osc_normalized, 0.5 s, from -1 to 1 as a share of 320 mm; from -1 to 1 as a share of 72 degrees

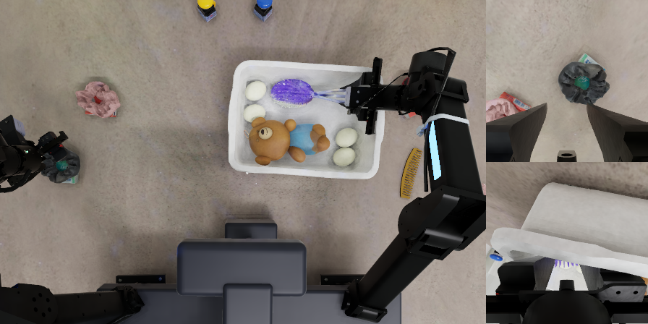R 488 -246 81, 19 64 -75, -97 2 -24, 34. L 325 442 124, 6 3 -100, -57 82 -1, 52. Camera 304 16 853, 2 -1 -100, 1 -100 2

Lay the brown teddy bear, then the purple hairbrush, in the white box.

[0.004, -0.005, -0.040, -0.137, -0.015, -0.045, 1.00, -0.008, 0.032, -0.004, 0.003, -0.008, 0.015, -0.28]
